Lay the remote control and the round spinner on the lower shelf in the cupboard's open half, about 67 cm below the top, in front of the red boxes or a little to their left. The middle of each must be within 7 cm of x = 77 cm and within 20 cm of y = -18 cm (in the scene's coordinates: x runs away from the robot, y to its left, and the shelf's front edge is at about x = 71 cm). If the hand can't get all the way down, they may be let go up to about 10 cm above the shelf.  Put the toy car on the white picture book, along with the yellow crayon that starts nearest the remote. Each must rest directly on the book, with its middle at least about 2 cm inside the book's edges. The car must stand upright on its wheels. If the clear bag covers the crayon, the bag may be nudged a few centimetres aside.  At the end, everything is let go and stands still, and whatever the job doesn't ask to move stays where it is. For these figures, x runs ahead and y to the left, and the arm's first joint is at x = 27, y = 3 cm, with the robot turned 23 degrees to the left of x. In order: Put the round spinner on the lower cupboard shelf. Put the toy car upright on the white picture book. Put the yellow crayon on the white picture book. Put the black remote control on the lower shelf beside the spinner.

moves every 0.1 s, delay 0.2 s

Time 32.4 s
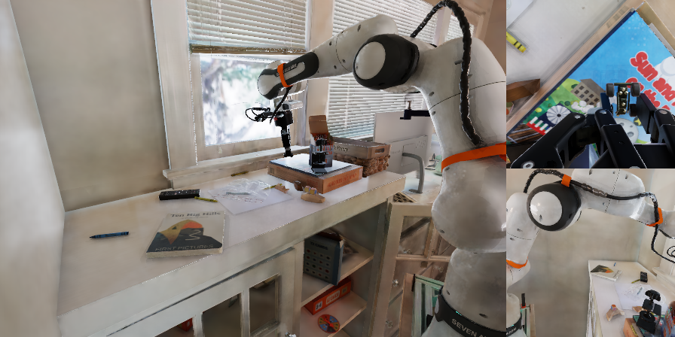C516 R534555495516599498516499599031e578483391

R495484502
R496495502
R497499502
R497500503
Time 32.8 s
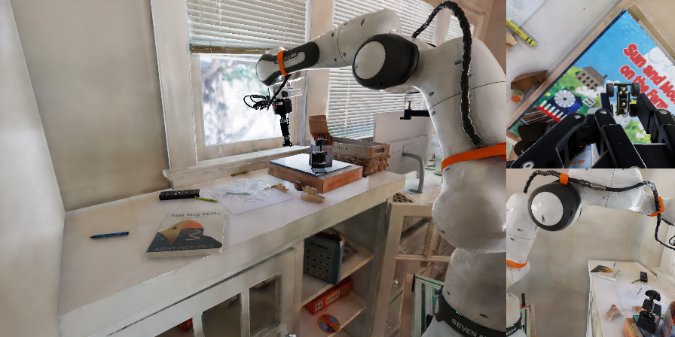C516 R533546495516599499516499599031e578483391

R497499503
R497497504
R498494506
R499492506
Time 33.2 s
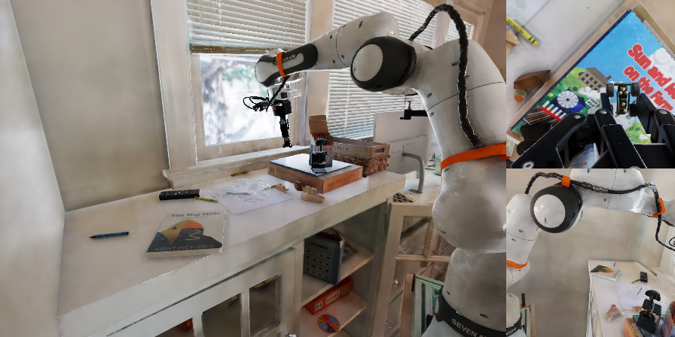C516 R532547494517599497516501599031e577484392

R501492504
R501494502
R501497500
hold
